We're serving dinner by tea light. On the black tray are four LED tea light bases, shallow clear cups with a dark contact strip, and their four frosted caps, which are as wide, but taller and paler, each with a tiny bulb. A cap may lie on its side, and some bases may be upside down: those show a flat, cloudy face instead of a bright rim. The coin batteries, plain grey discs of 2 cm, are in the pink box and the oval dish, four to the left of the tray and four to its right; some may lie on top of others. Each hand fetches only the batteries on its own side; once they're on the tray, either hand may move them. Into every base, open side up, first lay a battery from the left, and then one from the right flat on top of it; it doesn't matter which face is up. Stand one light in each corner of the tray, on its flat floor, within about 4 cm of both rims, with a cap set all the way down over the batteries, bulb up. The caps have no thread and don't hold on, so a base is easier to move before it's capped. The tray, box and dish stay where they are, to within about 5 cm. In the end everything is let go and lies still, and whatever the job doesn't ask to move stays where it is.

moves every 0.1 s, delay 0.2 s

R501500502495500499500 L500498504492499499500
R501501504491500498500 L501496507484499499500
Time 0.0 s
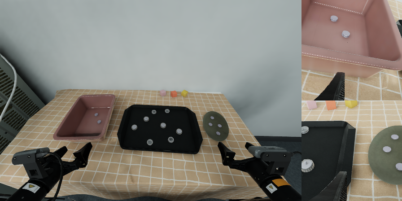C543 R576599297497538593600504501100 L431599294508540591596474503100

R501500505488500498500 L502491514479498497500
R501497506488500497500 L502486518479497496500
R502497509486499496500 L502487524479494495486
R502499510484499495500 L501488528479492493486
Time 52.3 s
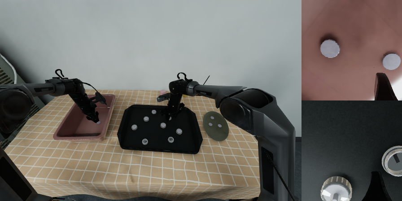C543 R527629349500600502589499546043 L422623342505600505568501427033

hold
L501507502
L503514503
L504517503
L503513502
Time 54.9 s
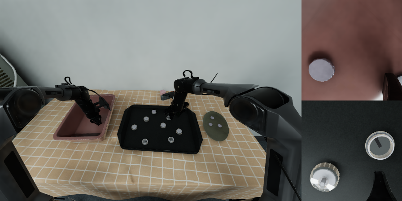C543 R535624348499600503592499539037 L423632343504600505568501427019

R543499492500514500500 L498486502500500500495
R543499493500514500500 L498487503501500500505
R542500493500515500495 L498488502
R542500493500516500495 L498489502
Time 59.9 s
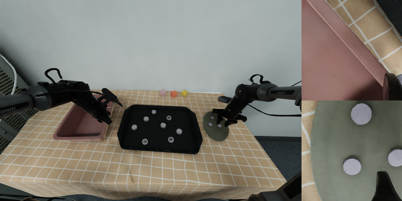C543 R594625337503600505593499464032 L450606328510596528576511436019

L539508484500501496500
L539509483499501496500
L538510483499502496500
L538511482498502497500
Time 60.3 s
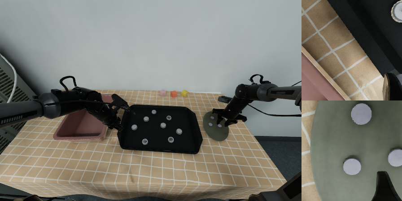C543 R594625337503600505593499464032 L462610322514595527576508435019

L538512482498502497500
L538512484498502497500
L535511486498503497500
L525507491499502498500
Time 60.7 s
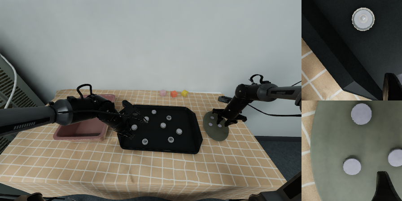C543 R594625337503600505593499464032 L474614316517596524575503433019

L521506493499502499500
L520505494
L519504495500502499500
L516504497
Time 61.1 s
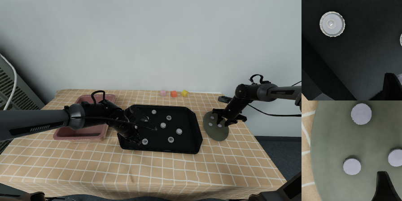C543 R594625337503600505593499464032 L481618312517596520573501432019

L514503499500501499500
L512503500
L511502501
L509502502
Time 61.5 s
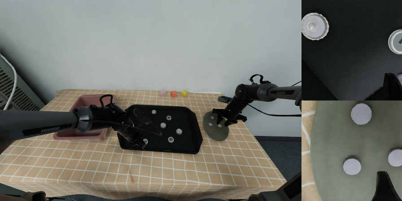C543 R594625337503600505593499464032 L484620311517597519573501432019

L509503504501501499500
L508503505
L507501504
L507498503
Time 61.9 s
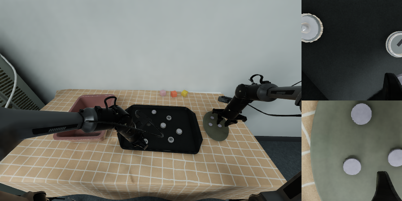C543 R594625337503600505593499464032 L485623311516597518573500432019

L506496503
L506496503
L506496503
L506496503
L505497502
L503498501
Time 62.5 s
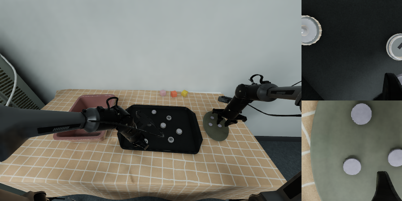C543 R594625337503600505593499464032 L486623311517597519573500431019

hold
hold
hold
R503505504 L506506503
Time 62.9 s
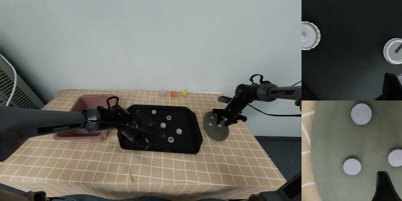C543 R594625337503600505593499464032 L486622312518596519573500431019

R505509507 L511511505
R507512509 L513514507499501500500
R507510509501501500500 L512513506
R504506506 L507508504
R502506503 L504505502
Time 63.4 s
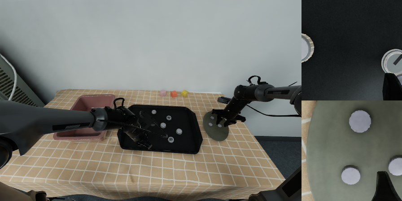C543 R596628339503600504593499463032 L490626314517597519572501431019

R501507501 L503503501
R501509500 L502503501
R500510498 L502503501
R500511496 L502503501
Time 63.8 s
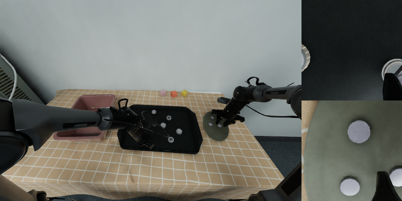C543 R596630340503600505593499462032 L491628314517597519572501430019

R500511496 L502503501
R500508497 L502502501
R500505497
R500504497
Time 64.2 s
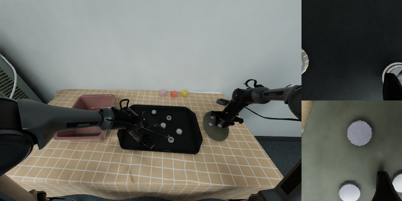C543 R596632340503600505593499462032 L491629315517597519572501430019

R500505497
R500504497
R500504497
R500504497
R500504497
R500504497
R500502498500500500489 L499501499499500500514
R501500499500500500489 L498502498499500500513
R501500498499500500486 L498495498500500500508
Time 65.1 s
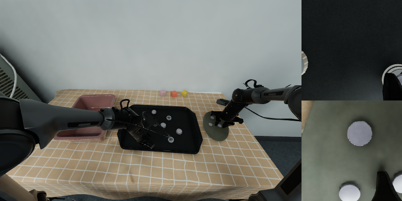C543 R596632340503600506593499462027 L492629315518597518572500430023

R500500497499500501491 L498487499
R500495498499500501495 L495476501502499498500
R500489498499500500495 L493467502504498497500
R492483496501498500495 L486462506505496496500
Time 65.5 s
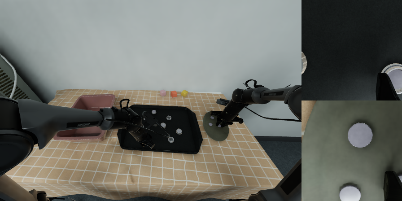C543 R596632340503600506593499463018 L492626315519596519572500430030

R483477496503496500505 L478461508504493496500
R483479496504495499500 L478471506503494498500
R473484492502493499500 L475478508502493499500
R466487489501491499500 L473482510501492500500
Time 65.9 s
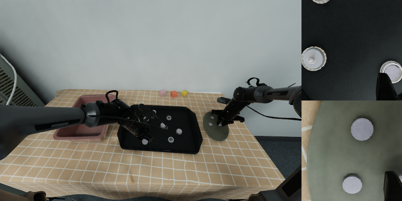C543 R593627339504599509594500466018 L488613318524593527575500434030

R460489486500490500500 L467484512500490501500
R459489486500489500500 L464486513499488501500
R459491486500488499500 L463488514499488501500
R459492485500488499500 L463488516499487501500
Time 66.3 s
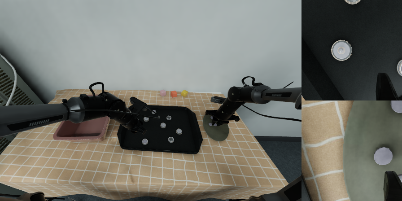C543 R583624336503599510597500475018 L481609322521593529581500441030

R459493485501488499500 L463491516498487502505
R459493485501488499500 L464493516497487502505
R459493486501488499500 L463495516496487502500
R459493487502487500500 L463496516496487502500
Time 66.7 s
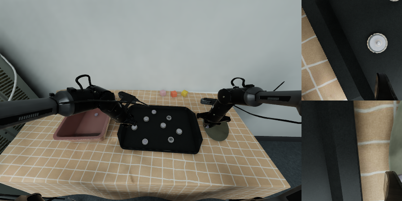C543 R569623332503599510599499489018 L470606328516594531588500453035

R459493487502487500500 L463498515495487502500
R459494487502487500500 L463499514495488502500
R458493489503487500500 L463499514495488502500
R458492490504487500500 L464499514495488502500
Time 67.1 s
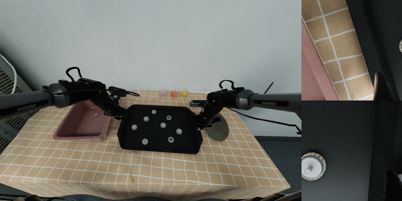C543 R556622328501599512600498504018 L459605334511595530594500466035

R459493489504488501500 L464499514495488501500
R459494489503488501500 L464499514495488501500
R459494489503488501500 L464500514495488501500
R458493489504488501500 L464500514496488501500
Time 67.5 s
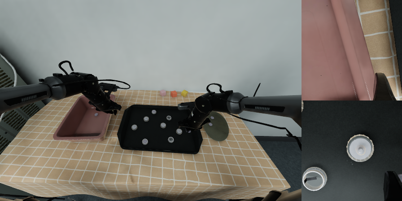C543 R543621324500599514598498518018 L448604340506596528598500479035

R457493490504488502500 L464501514495489501500
R457493490504489502500 L464501514495489501500
R456494490504489502500 L464503513495489501500
R456494490504489502500 L464505512495489500500
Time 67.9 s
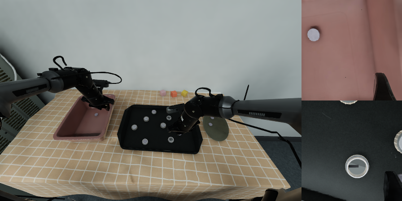C543 R530619320496598517595498531018 L437604346502597526600500491035

R456495490504490502500 L465509512494490500500
R457495489503490503500 L465511512493490500500
R457495489503491503500 L468516511492491500500
R457496489503491503500 L470519510492492500500
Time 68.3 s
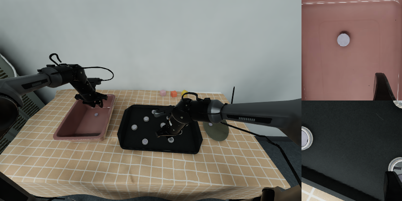C543 R516618316492598520591499542018 L426606352499598522600500502035

R457497489503492503500 L475524507491493499500
R460497490503492503500 L480525504491495499500
R471498493502494502500 L487518500493496499500
R476499493502495502500 L492516498493498499500
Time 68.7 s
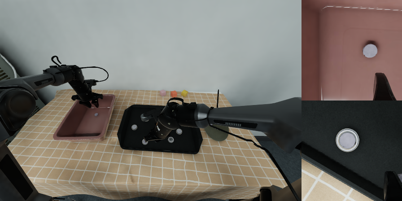C543 R503618312488597521586500550018 L417614356498599514600500510035

R478500494501496502500 L494514497494498500500
R481500495501497501500 L495512496495499500500
R483501496 L496512495495499500500
R486503496501498500500 L496511496495499500500
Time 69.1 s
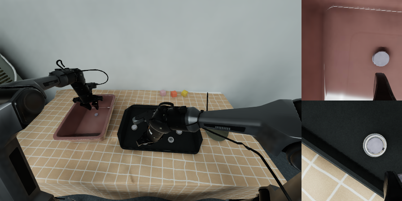C543 R497619310486597522584500554018 L416619357499600510599500511035

R488504496 L496510496495499500500
R491502497 L496506496496499500500
R494501500 L496504495497499500500
R496501503 L497503496
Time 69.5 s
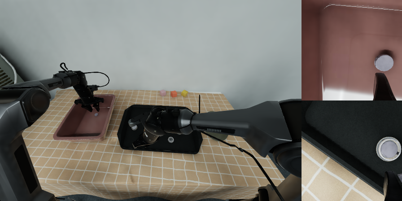C543 R494621309487597522583499555018 L416622357499600507599500511035

R498502505 L497503496
R499503506500499500500 L497504496
R499502505 L497503496
R499501504 L497502496
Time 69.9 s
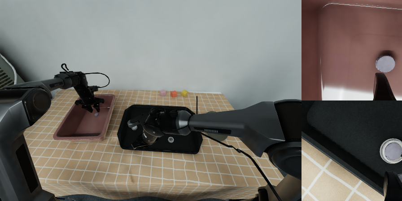C543 R493622310486597522583499555018 L416623357499600506599500511035

R498498502 L497501496
R498497501 L497501496
R498497501 L497500496
R498497501 L498500497
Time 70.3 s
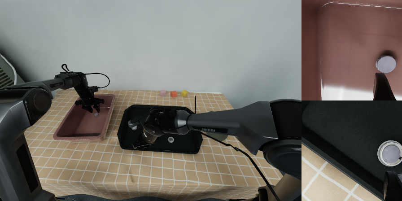C543 R494623311487597521583499556018 L416624357499600505599500511035

R498498501 L498501497
R499498501 L499500498
hold
hold
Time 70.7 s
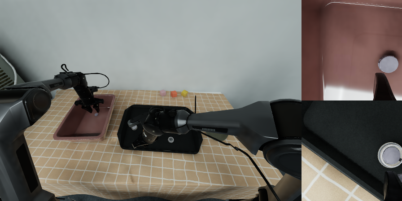C543 R493623311486597522583499556018 L415624357499600505599500512035

hold
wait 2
R497506504 L499507501
R494512508 L497512503
R493515511 L496515504
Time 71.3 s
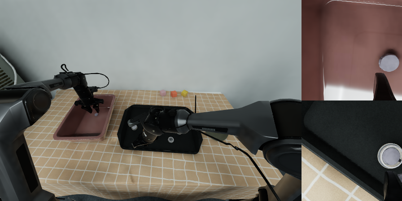C543 R493623311486597522583499556018 L415624356499600505599500512035

R495513509 L497513505
R496509505 L498512505
R496506503 L500511504
R496505502 L501511504
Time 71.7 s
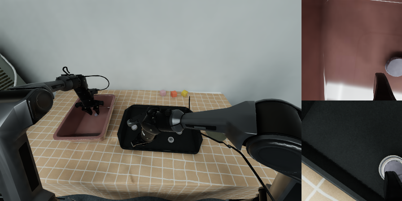C543 R492627314487597522583499556018 L414628356500600503599500513035

R497505502 L501511504
R498505502 L501510504
R498505501 L500510504
R498504501 L500509503
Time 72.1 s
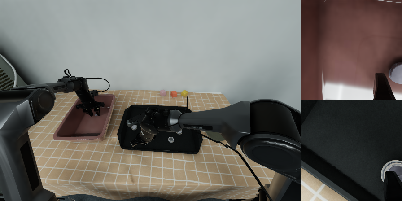C543 R491628315486597522583499556018 L414631356500600503599500513035

R498503501 L500506504
R498502501 L500503504
R499502501 L500502504
R499502500 L500502504
